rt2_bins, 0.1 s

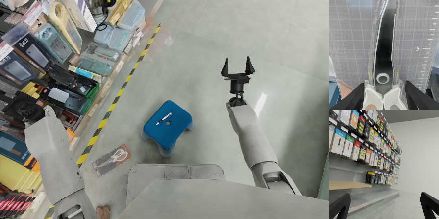R 642 -272 526, 84 8 54, 0 -99 15, 89. L 425 712 523, 38 88 -29, 92 -40 0, 51. Base. Camera 164 61 1156, 34 0 -94, 1 -100 0

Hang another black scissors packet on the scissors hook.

0 128 128 128 128 128 128 3 129 129 127 128 128 128 154 128 128 128
